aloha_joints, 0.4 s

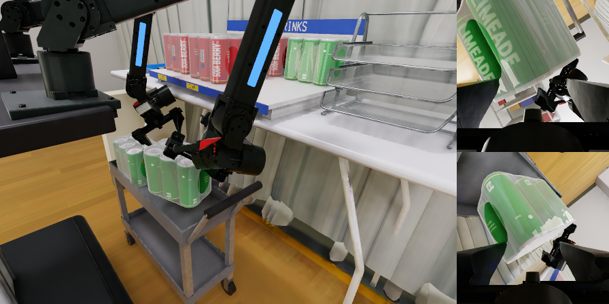R joints -22 158 51 2 -62 -72, 228 -195 -100, 17 86 -49, -70 45 55, 86. L joints -25 164 64 41 63 91, 246 -43 -100, -18 -91 -38, 81 -36 47, 86. Camera -86 -667 205, 61 65 -45, 73 -68 2
[-0.433, 2.869, 1.125, 0.718, 1.093, 1.591, 1.00, -0.380, 2.763, 0.884, 0.038, -1.078, -1.265, 1.00]

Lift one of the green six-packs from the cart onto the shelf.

[-0.472, 2.691, 1.019, 0.867, 1.185, 1.516, 1.00, -0.359, 2.614, 0.779, -0.234, -1.229, -1.354, 1.00]
